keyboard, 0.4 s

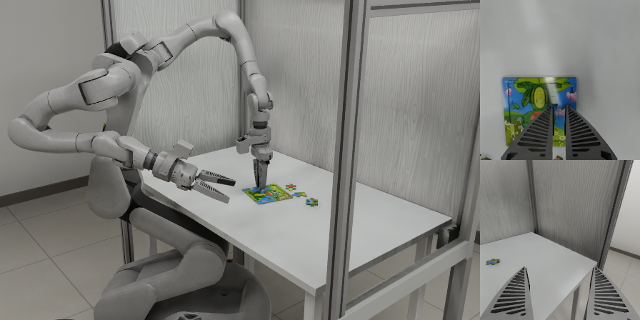R -33 627 1446, 93 34 -12, -12 -1 -99, 119. L 80 788 1877, 2 100 1, -40 0 92, 21. Camera 814, 0 34 94, 100 0 0

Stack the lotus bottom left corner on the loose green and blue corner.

L> d1 f1 w1
